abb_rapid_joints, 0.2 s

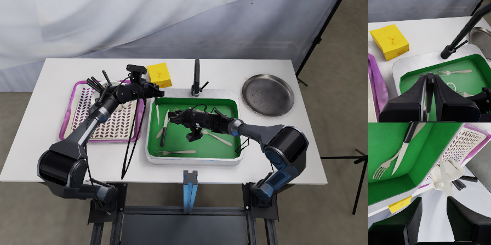R joints 49 96 -47 -49 -18 -98, 298 36 163, 47 73 -50, -46 69 56, 33. L joints -22 83 -64 -27 31 17, 370 109 254, 60 -45 -66, -41 -88 23, 11. Camera -170 3 974, 47 -1 -88, -2 -100 0
T_ROB_R: MoveAbsJ [49.1,95.6,-46.9,-48.6,-17.8,-98.3], vmax, fine, tool0;
T_ROB_R: g_MoveTo 33.0;
T_ROB_L: MoveAbsJ [-22.3,83.0,-64.1,-26.7,31.2,17.0], vmax, fine, tool0;
T_ROB_L: g_MoveTo 10.6;

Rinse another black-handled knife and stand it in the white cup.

T_ROB_R: MoveAbsJ [57.5,98.3,-54.3,-41.0,2.0,-94.6], vmax, fine, tool0;
T_ROB_R: g_MoveTo 33.7;
T_ROB_L: MoveAbsJ [-19.7,79.3,-57.3,-36.2,17.1,23.1], vmax, fine, tool0;
T_ROB_L: g_MoveTo 0.0;
